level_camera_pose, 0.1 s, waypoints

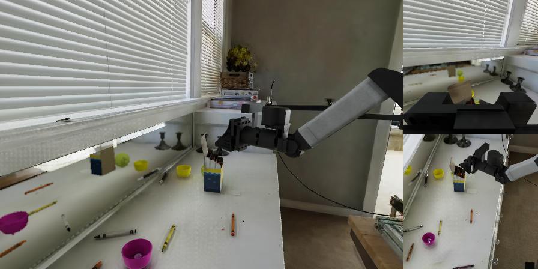R 69 190 725, -76 -1 65, 65 0 76, 35. Camera 350, 0 22 98, 100 -2 0
R517547431424499565565500576035

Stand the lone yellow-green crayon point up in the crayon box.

R520541429424498565565500576035
